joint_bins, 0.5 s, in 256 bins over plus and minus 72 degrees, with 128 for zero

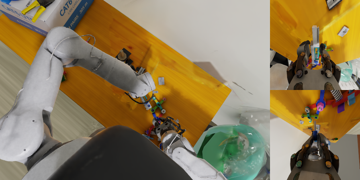R joints -9 -44 -17 -126 144 -18 -46, 314 -20 160, 32 45 -83, -93 31 -19, 12. L joints 0 -59 25 -98 -136 34 56, 383 148 96, 14 9 -99, 90 -43 8, 30. Camera 182 20 1039, 19 16 -97, 63 -78 0

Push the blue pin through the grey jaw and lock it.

128 128 128 128 128 128 128 0 127 118 130 145 159 153 97 34
